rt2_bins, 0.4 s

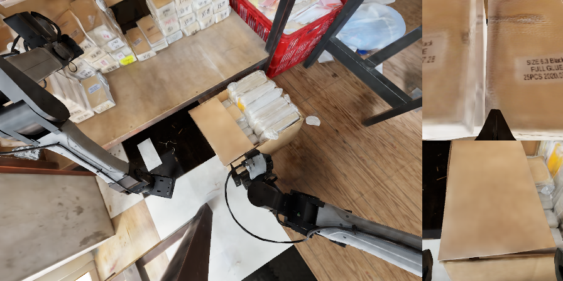R 148 -40 264, 65 50 -57, 61 -79 1, 97. L 471 722 394, 63 64 -44, 71 -70 0, 0. Camera 68 25 777, 25 13 -96, 17 -98 -9

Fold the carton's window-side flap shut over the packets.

0 128 128 128 128 128 128 0 104 107 135 132 125 133 99
